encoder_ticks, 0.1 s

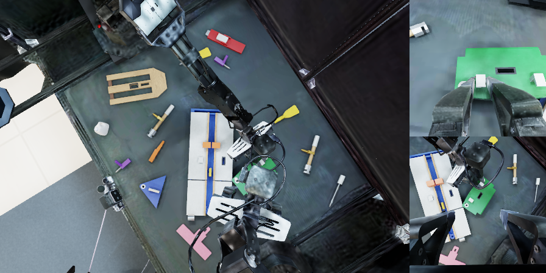R joints 8 -19 15 -25 87 57, 44 -173 282, 40 16 -90, 64 -75 15, 65. L joints 17 37 2 -112 10 112, 145 -148 50, 6 -83 -56, -99 -14 10, 12. Camera -4 -55 863, 5 8 -100, 85 -52 0
2140,1837,2214,1766,3035,2694,65,2246,2472,2071,777,2164,3319,12

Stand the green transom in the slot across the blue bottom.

2140,1837,2214,1766,3035,2694,65,2249,2410,2127,1014,2152,3058,0
